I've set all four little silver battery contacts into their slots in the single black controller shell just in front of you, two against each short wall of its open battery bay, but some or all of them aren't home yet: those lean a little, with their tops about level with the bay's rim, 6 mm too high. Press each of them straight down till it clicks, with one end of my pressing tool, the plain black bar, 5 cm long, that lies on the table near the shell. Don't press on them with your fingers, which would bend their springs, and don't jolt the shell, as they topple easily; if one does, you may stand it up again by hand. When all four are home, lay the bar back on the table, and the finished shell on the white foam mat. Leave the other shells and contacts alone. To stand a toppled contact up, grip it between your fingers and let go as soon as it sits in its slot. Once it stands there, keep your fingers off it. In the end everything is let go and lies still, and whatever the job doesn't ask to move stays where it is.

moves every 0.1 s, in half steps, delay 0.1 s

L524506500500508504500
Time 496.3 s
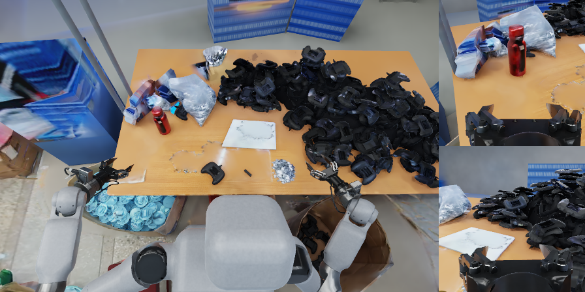C564 R615743359462528588592499540088e602761222 L394744354530559575593500463088e378701207

L548510503498518506500
L586518502497530510495
L602524503497536514495e475458546
L614526500495540514494e472456556
L612528500495540514500
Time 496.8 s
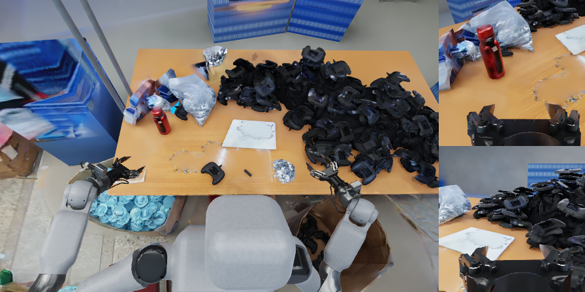C564 R615743359462528588592499540088e602761222 L410748354539563567583507445084e374697214

L610524502497540514495
L612524500495540514500
L612524500495540514494
L610524502497540514500
L610524500497540514494
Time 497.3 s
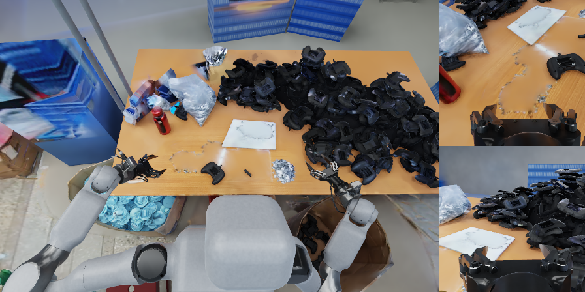C564 R615743359462528588592499540088e602761222 L438754355551571549558514419077e368692235

L610524500495540514500
L610526500495540514495
L606526502497540514500
L606526500497540514495
L604526501495540514500
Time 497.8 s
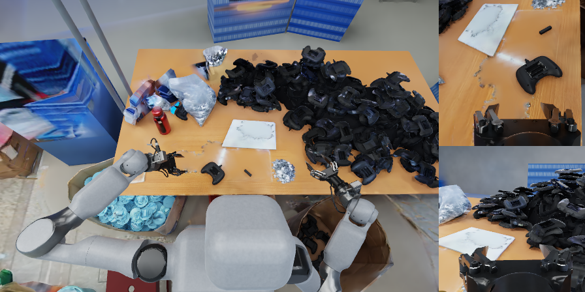C564 R615743359462528588592499540088e602761222 L465759356554579528524517404070e369689265

L604526501495538514494
L605524504497538516500
L605524504497538516494
L605522504497538514500
L603524507497538514495e605460621
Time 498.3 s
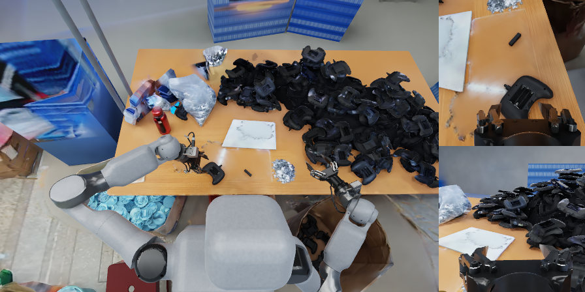C564 R615743359462528588592499540088e602761222 L493766356549587507487515402063e384684299

L603524507497538516500e618456614
L599524509497538518495
L601524509497538516500
L603524511497538514494
L603524511499538514500
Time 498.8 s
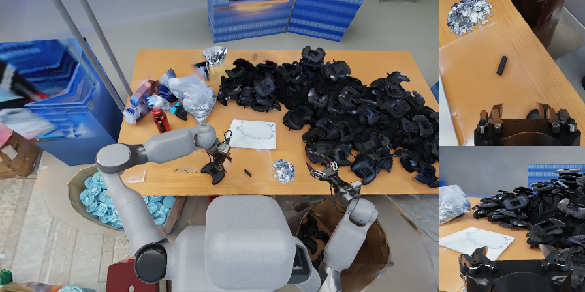C564 R615743359462528588592499540088e602761222 L519771357536593488452508412056e414678325

L587522510499532512495
L573518509499526510500
L551516510499516508500
L538512505498512506500
L516508505500506504500
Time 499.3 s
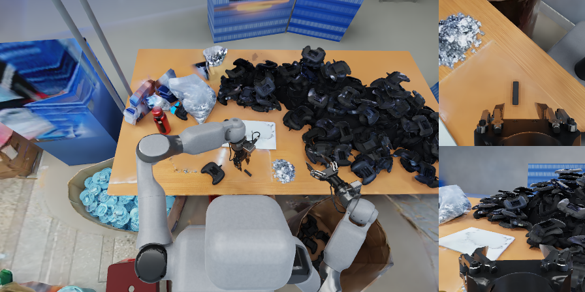C564 R615743359462528588592499540088e602761222 L539776358524595480432501426051e441678334

L504504502
hold
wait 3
L502508498494500494490
L504514496487502487490
L503526492483500483482
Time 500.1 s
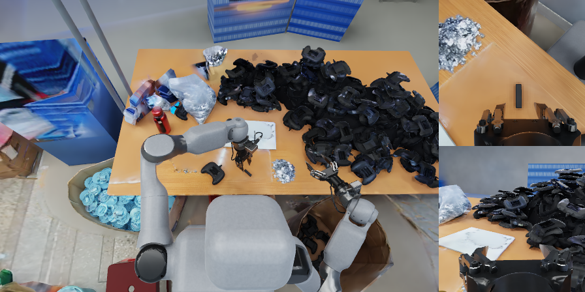C564 R615743359462528588592499540088e602761222 L540777358525594477430501428046e444680335

L503532490481500483487
L503532492487500489491
L502526498496500496500
L502516500
L502514500
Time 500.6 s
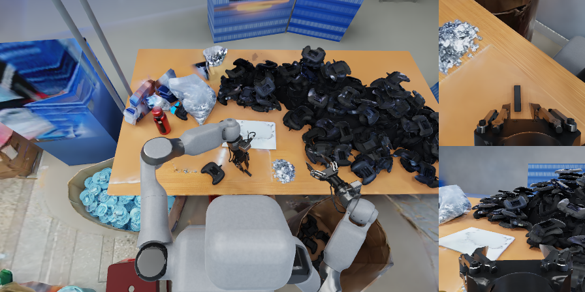C564 R615743359462528588592499540088e602761222 L541784356533589468430500428030e442689335

L502510500
L502508498
L502504498500500498470e498512500
L502502498500500498470e498512500
L502500498498500500480
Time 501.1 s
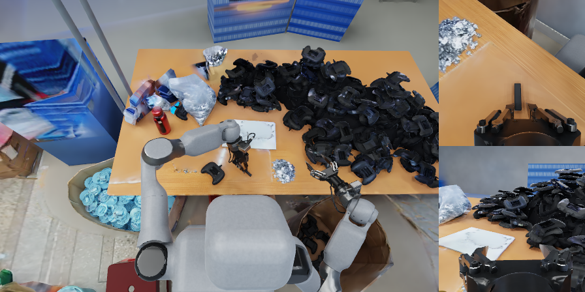C564 R615743359462528588592499540088e602761222 L541786356533589468430501429016e442691335

L502498498498500500490
L504498498500500500490
L502500498500500500490
hold
hold
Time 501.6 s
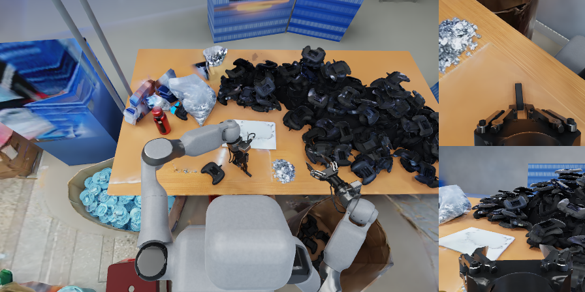C564 R615743359462528588592499540088e602761222 L541786356533589468430500428011e440691335

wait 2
L498474500502502498490
L494450500504506496490
L474438500523524478490
L456442497539542463490
L441450490545546461490
L447456484547546462490
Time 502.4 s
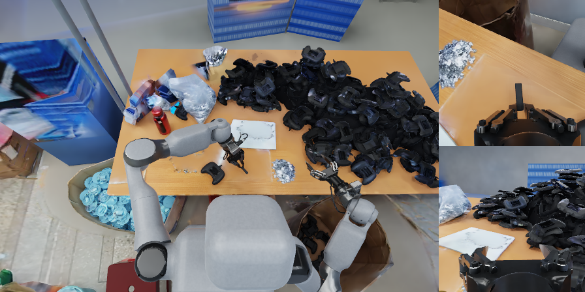C564 R615743359462528588592499540088e602761222 L535774357544587478420527447011e425686331

L449464482554542466490
L451468483556540470490
L452476479560538476490
L453482483563534477490
L456492475565530483490
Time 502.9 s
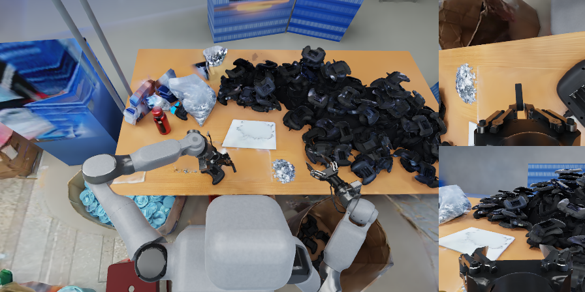C564 R615743359462528588592499540088e602761222 L522766357562578504422562503011e396686314

L456498479567526489490
L462502477568524495490
L460508479570518501490
L462512477569514509490
L462516475567512513490
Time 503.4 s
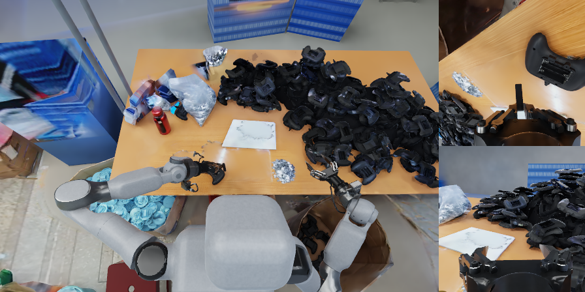C564 R615743359462528588592499540088e602761222 L510765357569562539430542557011e379692293

L470514480557508516490e484496469
L472518480545504517490e495492488
L483510485533504512490
L487512487521500509490
L493508492510500505490
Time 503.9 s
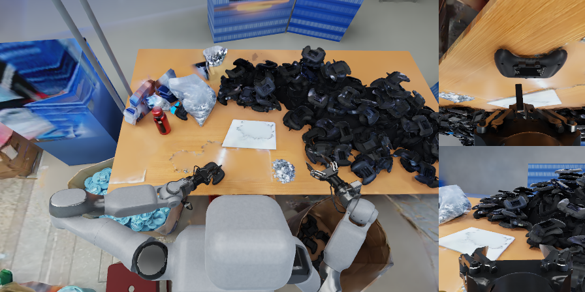C564 R615743359462528588592499540088e602761222 L503767355564547560430503572011e375693286

L501506492e503492508
Le503490508
hold
hold
hold
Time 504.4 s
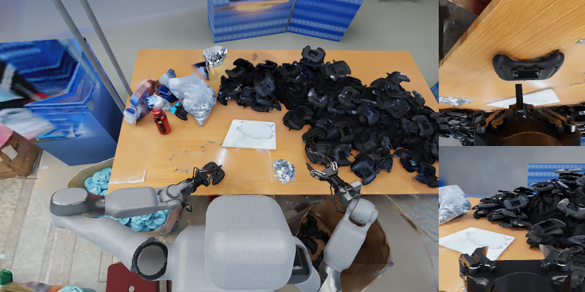C564 R615743359462528588592499540088e602761222 L502768354564547561431500572011e375693287

L502506498502500500490
L504510498506502502490
L502514496
L500514498e509490517
L500510500e509486519
L498508500
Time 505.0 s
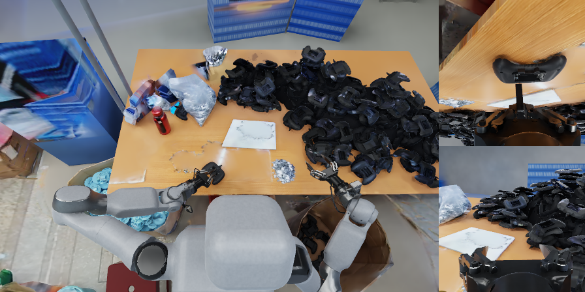C564 R615743359462528588592499540088e602761222 L503770353564545562431498573011e377693289

L498508500
L500508500
L500510500
L500510500
L498510498e509492515
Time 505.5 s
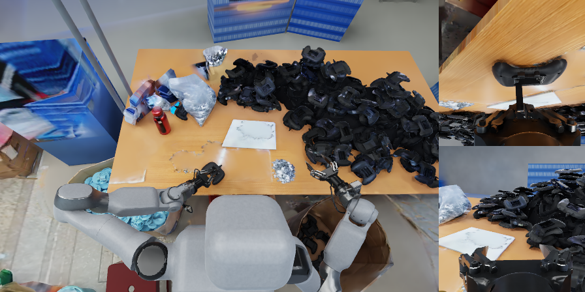C564 R615743359462528588592499540088e602761222 L503772354564545562431498573011e378692291

L500510498e509490517
L498512500
L498512500
L498508500
L500506498
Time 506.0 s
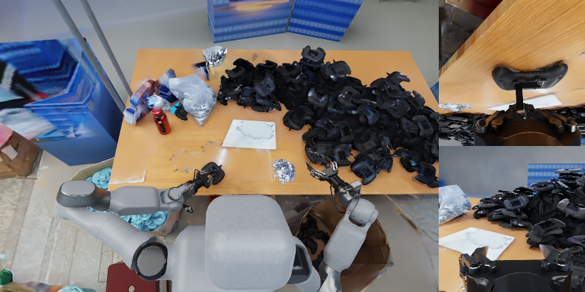C564 R615743359462528588592499540088e602761222 L503773354564545562431498573011e379691293

L498504498
L498504498
L498504498
L498504498
L498504498
L498504498
L498490500
L498476500
L496472496
L497472492
L493482488
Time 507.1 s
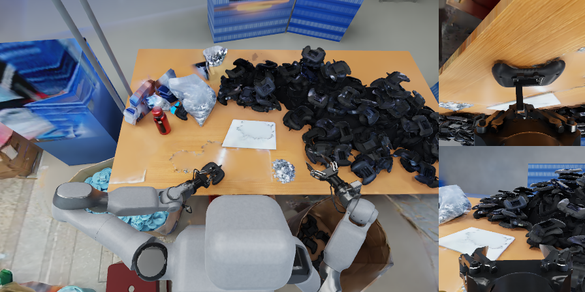C564 R615743359462528588592499540088e602761222 L502771353564546562431498572011e377690291

L491490485
L493498490
L498500494
L502502498
L502504500
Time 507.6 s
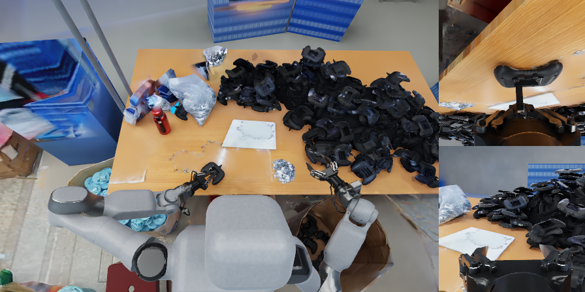C564 R615743359462528588592499540088e602761222 L500771350564546562431498573011e376689287

L502504502
L502504502
L502504502
L502504502
L502502504
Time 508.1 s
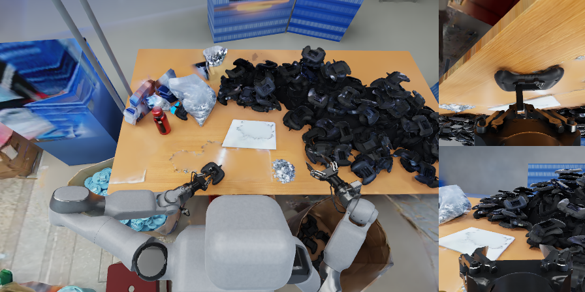C564 R615743359462528588592499540088e602761222 L500773350564546562431498573011e376690288

L504502502
L504500502
L502502502
hold
Le505496510
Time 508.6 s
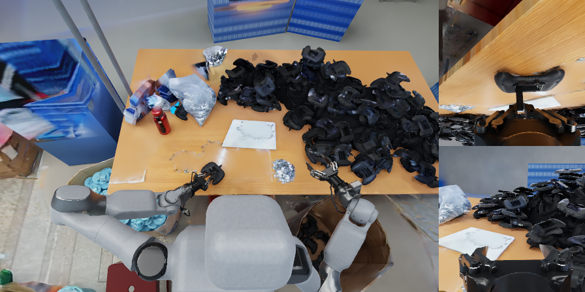C564 R615743359462528588592499540088e602761222 L500774350564545562431498573011e376691289

Le505496510
hold
hold
hold
L498486502
L498472502
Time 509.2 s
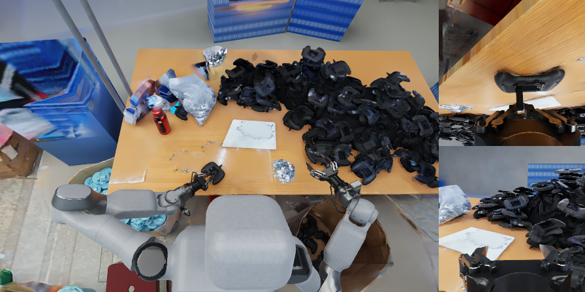C564 R615743359462528588592499540088e602761222 L500774350564546562431498573011e377690289

L496468506
L497472512
L490482523
L484488531
L480490533
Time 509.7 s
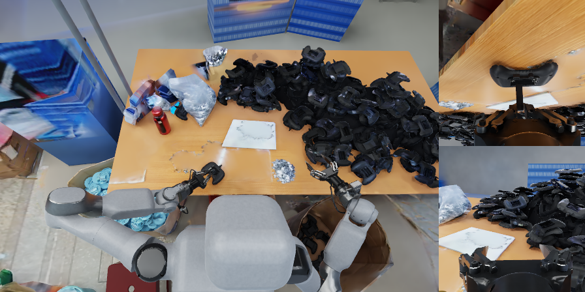C564 R615743359462528588592499540088e602761222 L498770352564546561431498573011e375688286

L482490531
L490494523
L495498514
L501500508
L504502502
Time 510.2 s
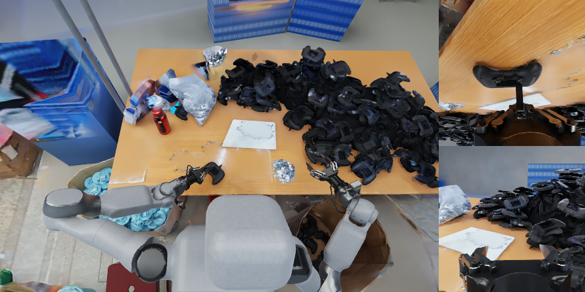C564 R615743359462528588592499540088e602761222 L494771358563546562431498572011e374687284

L506502500
L504502500
L502502502
L502502502
L504502502
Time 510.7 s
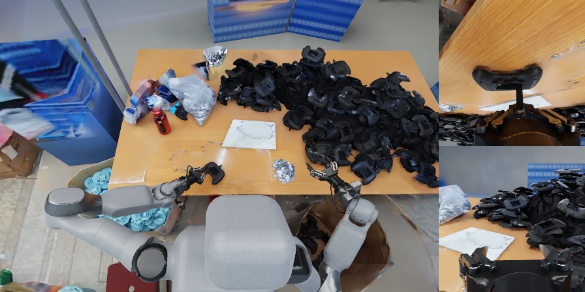C564 R615743359462528588592499540088e602761222 L494773358564546562431498572011e375688286

L504502502
L504502500
L502502500
hold
hold
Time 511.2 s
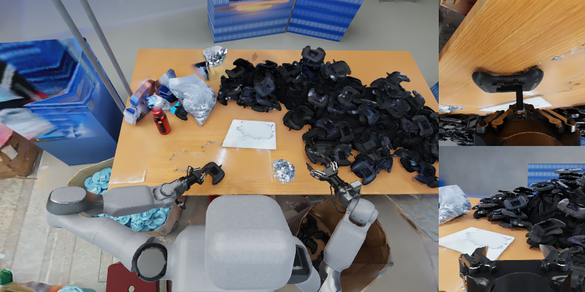C564 R615743359462528588592499540088e602761222 L495773358564545562431498572011e375688286

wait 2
L502494500
L500488500
L500484500
L502480500
L504478500
L504482502
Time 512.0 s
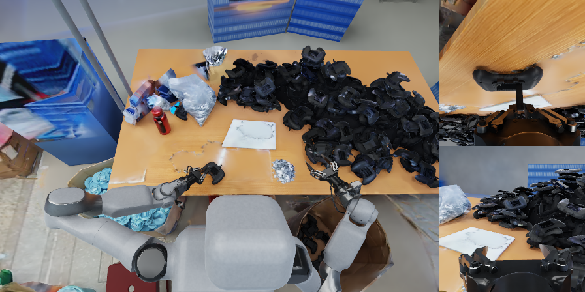C564 R615743359462528588592499540088e602761222 L494772357563546562431498572011e375687285

L506482506
L507482510
L509480511
L513484511
L513488513
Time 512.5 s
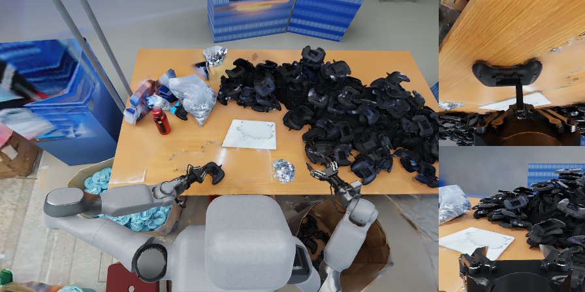C564 R615743359462528588592499540088e602761222 L495770359564546562431498572011e375687286

L511490513
L509492513
L509496509
L507500508
L504502506
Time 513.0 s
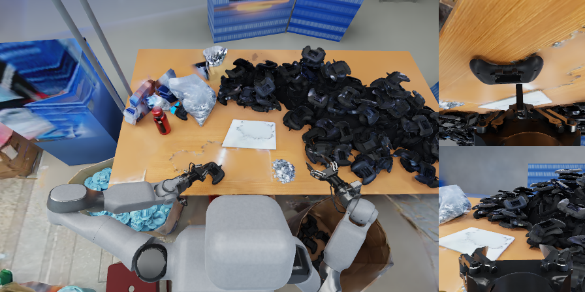C564 R615743359462528588592499540088e602761222 L497770361564546562431498573011e376687289

L504502504
L502502504
L502502502
L502502502
L504502502
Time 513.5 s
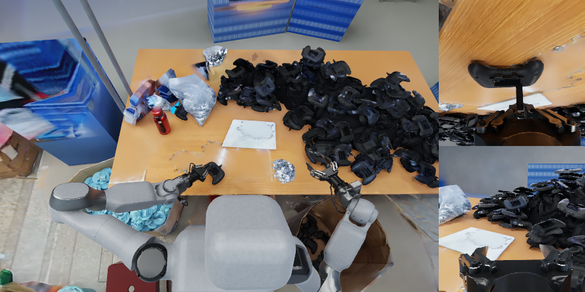C564 R615743359462528588592499540088e602761222 L497772361564546562431498573011e377687290

L502502502
L500500502
L500502502
L502502502
hold
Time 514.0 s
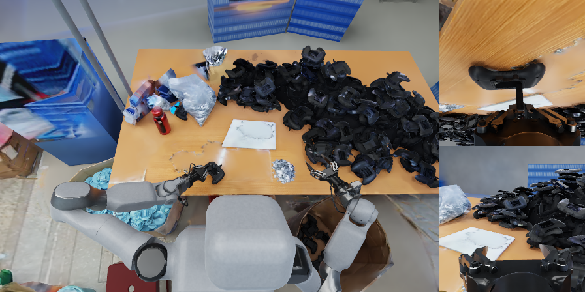C564 R615743359462528588592499540088e602761222 L497773361564545562431498573011e377688291

hold
hold
hold
hold
hold
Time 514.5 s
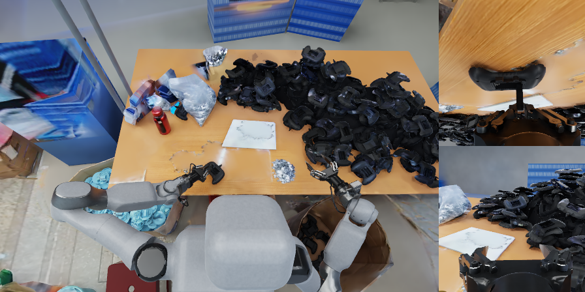C564 R615743359462528588592499540088e602761222 L497774361564546562431498573011e378688291

L500484498
L502472496
L510462497490498495490
L518458497477496490490
L530460502457492481490
L540468503442490476490
